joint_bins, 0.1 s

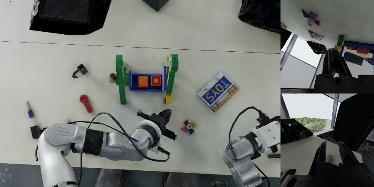R joints -7 -56 17 -21 52 1 -87, 273 -364 143, 52 -85 -1, -85 -52 9, 29. L joints -72 39 -91 -24 76 14 -54, 282 -51 62, 66 -48 -58, 36 88 -32, 0. Camera 145 19 834, 24 2 -97, 10 -100 0

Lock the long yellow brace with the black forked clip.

131 158 104 126 123 154 126 90 128 128 128 128 128 128 128 0
